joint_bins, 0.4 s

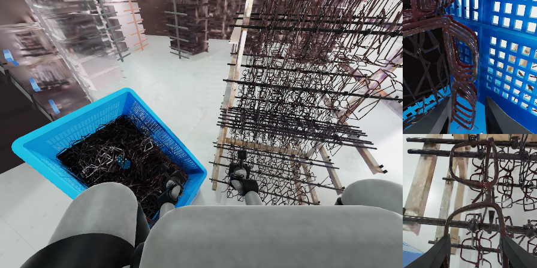R joints 32 1 -8 -110 -4 26 11, 482 -138 564, 79 -8 -60, -12 -99 -2, 39. L joints 35 -2 7 -104 28 21 1, 456 189 514, 80 -1 -60, 38 -76 52, 27. Torso joints 520. Base. Camera 66 60 1238, 70 0 -72, 0 -100 0

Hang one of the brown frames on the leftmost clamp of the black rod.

126 118 136 140 123 125 117 96 102 121 134 166 123 116 121 79 128 128 128 128
